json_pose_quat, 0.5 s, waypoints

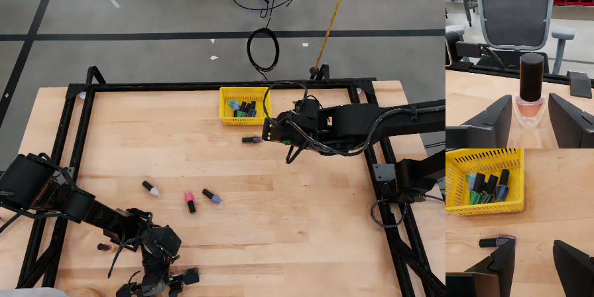R 146 -164 117, 59 19 -78, 0 -97 -24, 28. L -281 139 33, -95 -19 -26, -19 98 0, 26. Camera -197 13 742, 42 -1 -91, -2 -100 0
{"right": {"position": [0.146, -0.164, 0.117], "rotation": [0.113, -0.944, 0.040, -0.309], "gripper": 0.028}, "left": {"position": [-0.281, 0.139, 0.033], "rotation": [0.605, 0.077, -0.791, 0.060], "gripper": 0.026}}

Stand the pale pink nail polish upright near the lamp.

{"right": {"gripper": 0.029}, "left": {"position": [-0.279, 0.140, 0.027], "rotation": [0.608, 0.071, -0.788, 0.063], "gripper": 0.044}}
